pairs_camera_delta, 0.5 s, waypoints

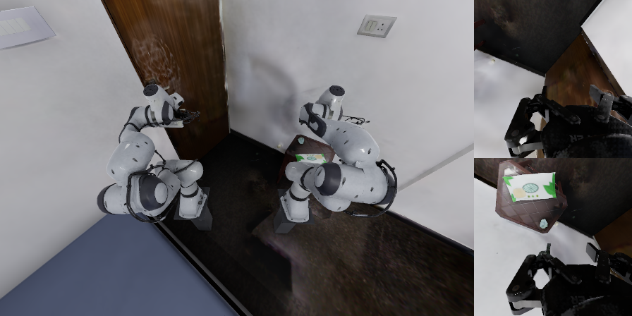R 466 -227 1031, 5 22 97, -100 -3 5, 75. L -354 -243 1017, 6 16 99, -100 0 6, 88. Camera 1034, -2 -62 -79

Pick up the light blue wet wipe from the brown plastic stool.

R: position x=+66 y=-6 z=+170 rotation rx=-14.8 ry=+4.6 rz=+11.2 grip=-1
